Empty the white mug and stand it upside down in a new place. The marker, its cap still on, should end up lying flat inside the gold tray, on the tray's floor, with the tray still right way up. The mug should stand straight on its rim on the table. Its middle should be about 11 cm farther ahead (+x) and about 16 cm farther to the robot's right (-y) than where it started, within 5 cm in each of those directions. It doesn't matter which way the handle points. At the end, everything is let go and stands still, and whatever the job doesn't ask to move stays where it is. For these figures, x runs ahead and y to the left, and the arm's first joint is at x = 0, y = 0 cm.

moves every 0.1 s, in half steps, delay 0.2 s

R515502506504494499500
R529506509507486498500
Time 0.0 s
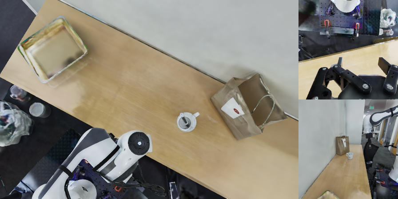C582 R467784239470595491425482563089e404693163

R565512520515472495460
R596516529522458495460
R632524540529442492460
R657530548533432491470
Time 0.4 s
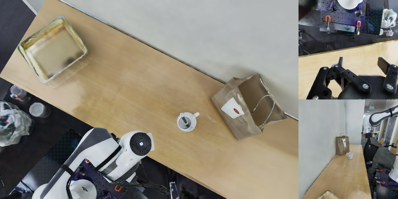C582 R472785241472596495418479554076e407692165

R672534556535424490480
R679534559536420488489
R680534566538420488500
R679534570540420489500
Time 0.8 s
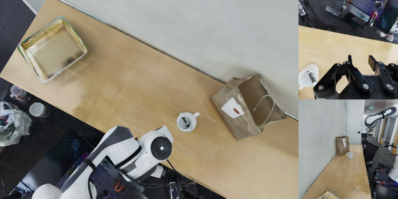C582 R495789247478597504404477518046e418690174

R679534570540420489500
R679536570540420489500
R672550572538422488500
R666562573536426488500
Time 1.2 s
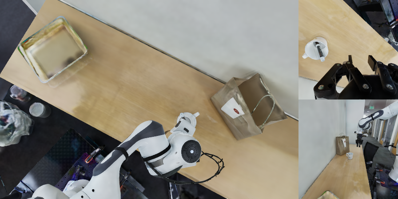C582 R519793255478596517405483475046e433693189

R637574564529436491500
R612578558524446493500
R575564547517458498500
R552548541513468499500
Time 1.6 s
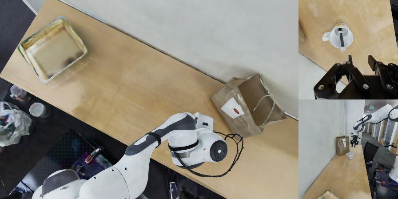C582 R540803264478594526417496444046e448700204

R530522528510480500500
R514504518508488502500
R504492509505494503500
R499488506505496503500
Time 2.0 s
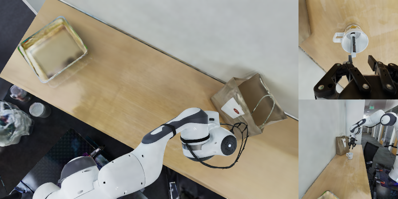C582 R546810268477594526424500435046e456707210

R497490505505496503500
R495492505505496503500
R495496503
hold
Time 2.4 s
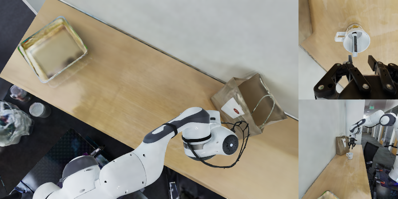C582 R546809269476593527425500434046e456707211

hold
hold
hold
hold
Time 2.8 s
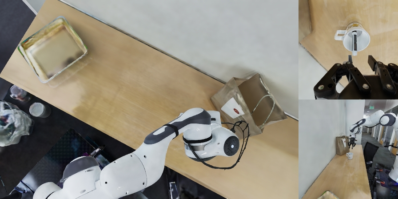C582 R546809269475593528426500433046e457707210

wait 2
R497508503498502500490
R494514509498502500490
R487530520498504500492
R479544526
R476560533498508500500
R472572539499510498500
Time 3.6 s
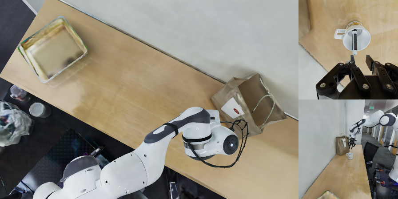C582 R544811271473592528426499432036e457708211

R476570533497510495500
R479566528497510495500
R485554519497508495500
R490544514497508495500
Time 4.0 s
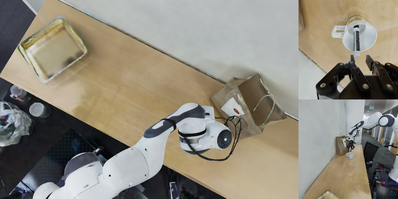C582 R540821276473592529425499433036e458710214

R494538509497508495500
R494534509498506493500
R497524505498506493500
R497516503498506493500
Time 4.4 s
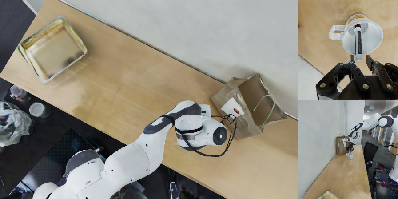C582 R539826278473592529425498434036e459711215

R500510502498504493500
R500506500499504494500
R500506500499504494464
R500506500499504494464
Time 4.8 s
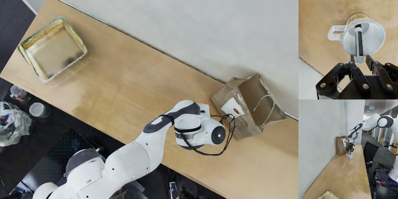C582 R538827278473592529425498434036e459712216

R496506499499504496467
R494502499499502498477
R495498497498502500482
R495498497498502500482
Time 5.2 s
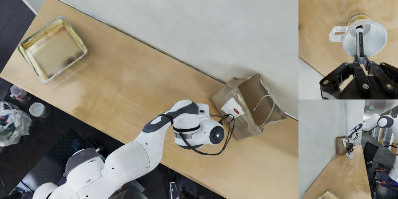C582 R539828279475592529424500435018e458712216

R497498497498502501482
R497498497
hold
hold
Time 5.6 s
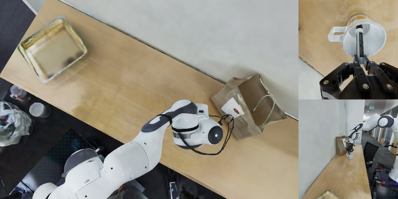C582 R539828279476593529423500436018e458711216

hold
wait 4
R498482500498502501490
R498466500498506501490
R498436500495512503490
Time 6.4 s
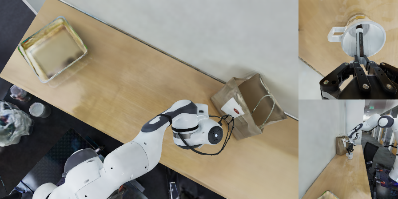C582 R538828279476593529423500437018e457711216

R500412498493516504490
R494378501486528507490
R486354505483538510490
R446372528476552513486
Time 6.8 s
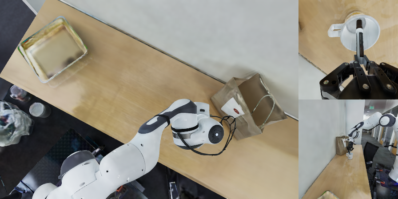C582 R538818279476593528418496443015e454707214

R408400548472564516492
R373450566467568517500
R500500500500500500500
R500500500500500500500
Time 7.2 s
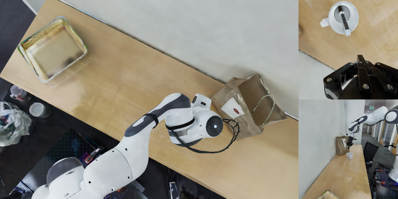C582 R527800286476594523406483471001e447702210

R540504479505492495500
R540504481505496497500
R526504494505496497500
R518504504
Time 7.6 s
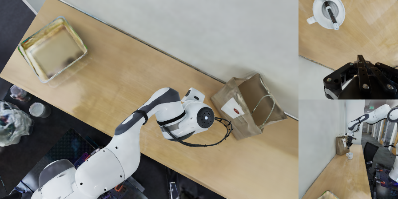C582 R525800285476594522405482473001e444700209

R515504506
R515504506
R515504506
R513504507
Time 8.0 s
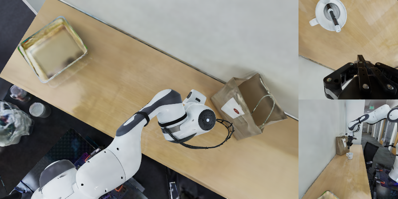C582 R525800285476594522406483472001e444700209

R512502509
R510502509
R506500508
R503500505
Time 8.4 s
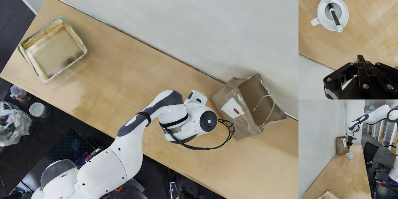C582 R526800285476594524406483471001e445701209

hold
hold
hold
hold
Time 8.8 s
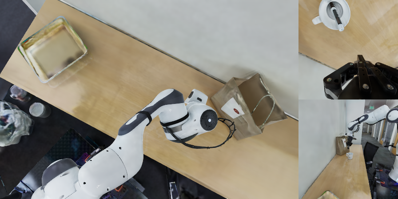C582 R527800286476594524406484471001e446701210

R506502493500496500540
R511506488502492499540
R535520467510474492540
R557532450517458490534
R570546439520450486525
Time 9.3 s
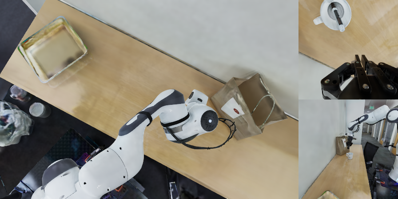C582 R529801284477594524407485467021e447702209

R575556436522448487516
R561554451517458490507
R547548468513466491500
R525532490508480494500
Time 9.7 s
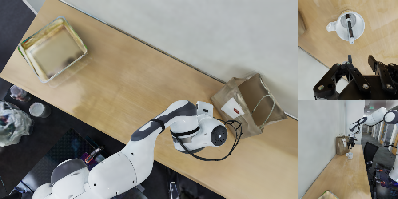C582 R539808274476593528417496445047e451704209

R512516503503488497500
R502504509502494499500
R500496508
R499496504
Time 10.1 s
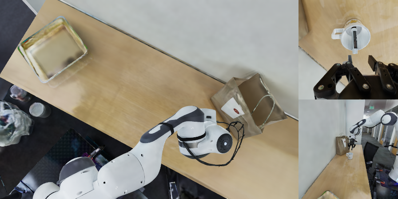C582 R542812272476593529421499438047e455706210

hold
hold
hold
hold
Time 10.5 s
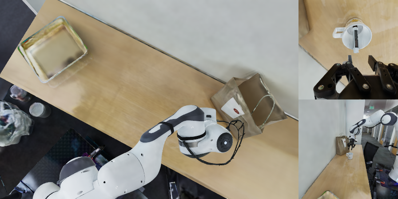C582 R542812273476593529422500438047e455706210

R495508503500498500489
R492518506500498500489
R487536513500496500491
R483554519500496500500
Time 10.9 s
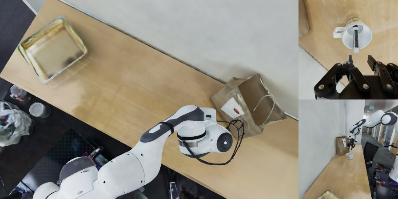C582 R542812273476593529422500437035e455707211

R483564519
R481568518498496500500
R483560512
R485550511
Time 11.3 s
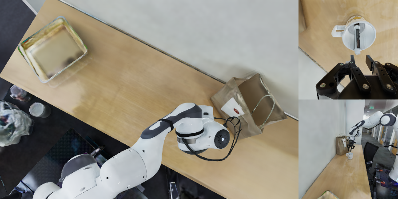C582 R540820276475592529424500435036e457708213

R488540507
R488534507
R489522503
R492514500
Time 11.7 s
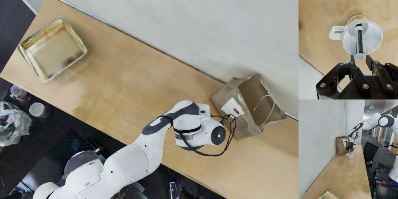C582 R539826278474592528424499435036e458711215

R492506498
R495504497
R493504496500502498464
R493504496500502498464
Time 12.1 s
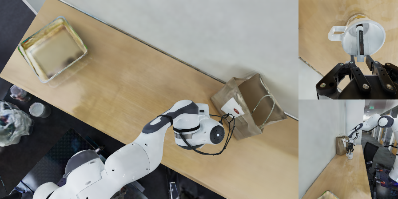C582 R539827278474592528424499435036e459711215

R492502498500500500467
R492498498500500500477
R492496500500500500482
R492496500500500500482
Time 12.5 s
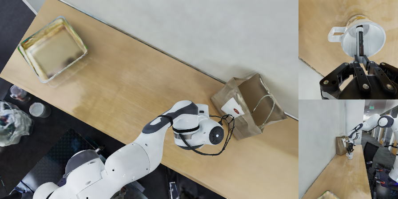C582 R539828278475593529424500435018e458711215

R492496498500500500482
R494498499
hold
hold
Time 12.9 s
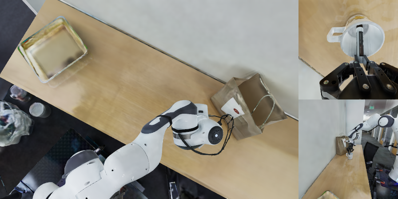C582 R537828278475593529424500435018e458711215

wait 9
R502484500498502501490
R502470500496506501490
R502446500495512503490
R500428500493516504490
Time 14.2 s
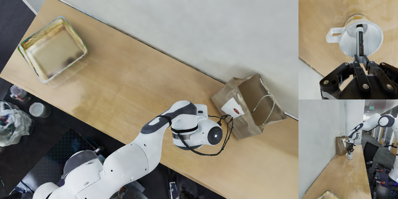C582 R538827278476593529424500435018e457710215

R494394499487524509490
R488370497483530512490
R454368514473548516490
R416378531467562519490
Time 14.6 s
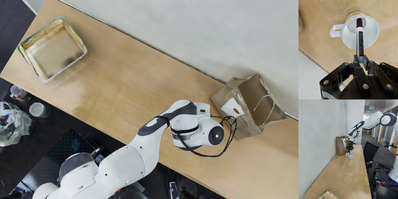C582 R538815279477593530417497444018e453706212

R375424550464570520490
R347466562462574520490
R333500561462574520490
R336516559463576518490
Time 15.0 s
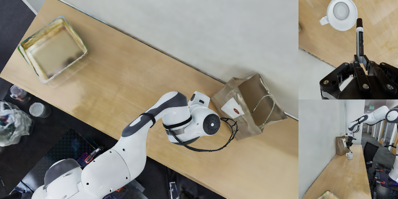C582 R524800288476594525405483474018e445701209

R341518561463576516490
R345516562464576514490
R347512564464576512490
R349510564464576512490
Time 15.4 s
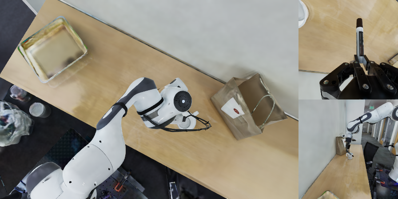C582 R498802300473595518405470513018e436698209

R350510567464576512490
R354510568464576512490
R356512570465576510490
R357514573465578510490
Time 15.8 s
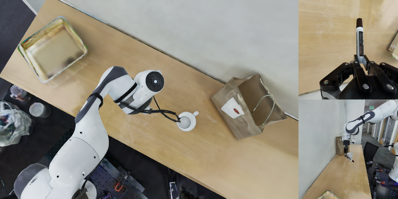C582 R472803312469594512420467551018e431697211

R356518577464578512490
R357520583464578512490
R357520589466578514490
R357520597466578514490
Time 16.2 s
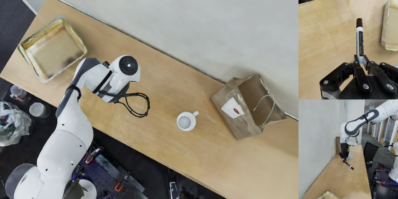C582 R448804322466594508447474581018e426698214

R357526599468574515490
R356534601468570513490
R358548602472562512490
R358560602475556510490
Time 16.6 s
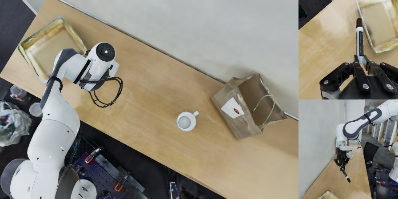C582 R424807333462592507481485597018e422701221

R365572599479546509490
R370582596482538508490
R386578588486530507490
R403572579488526505490
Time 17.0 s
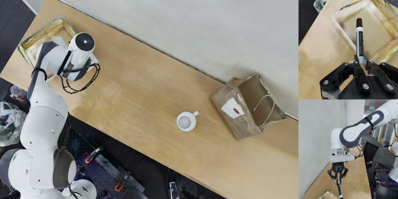C582 R402815345459591507505494600018e417707230

R428556567491520504490
R448542555491518504490
R469524542493512502490
R484514531495510503490
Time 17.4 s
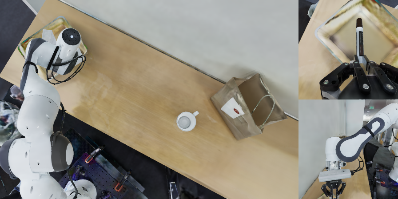C582 R389824353458591507514498599018e413714238

R494508523497508503490
R498506516497506503490
R499506514498506501490
R499508512498506501490
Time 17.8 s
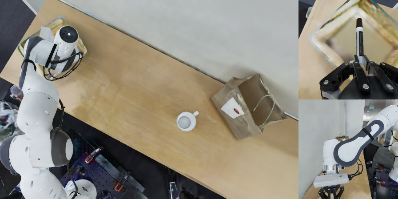C582 R387825355458590508516499599018e412716241

R500508510
R500506508
R501504506
hold
